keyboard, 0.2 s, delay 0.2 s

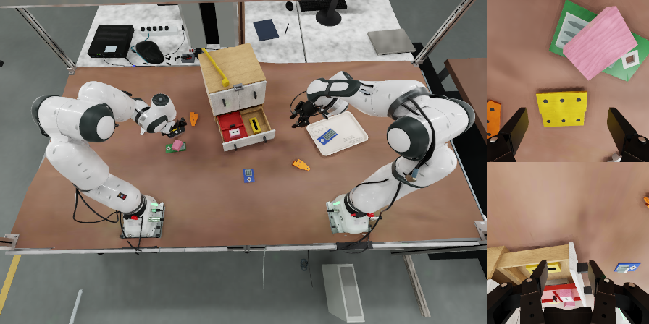R 246 1032 699, -50 87 -4, 8 0 -100, 54. L -410 1138 708, -11 98 14, -86 -3 -51, 88. Camera 1192, -2 91 41, 100 2 0

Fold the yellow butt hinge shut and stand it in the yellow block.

L> s1 x1
